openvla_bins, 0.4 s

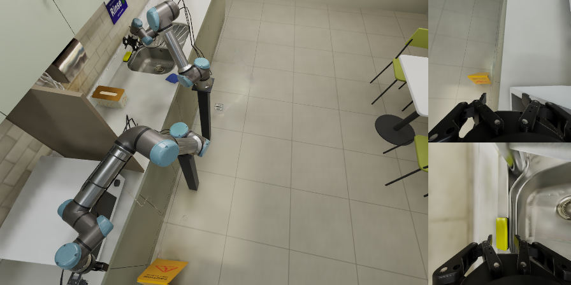R -751 -824 1842, -52 32 79, 83 40 38, 58. L -546 567 941, -17 60 78, -98 -18 -8, 88. Camera 1293, 0 -49 -87

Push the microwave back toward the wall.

128 128 128 128 128 128 169 128 128 127 128 128 128 255
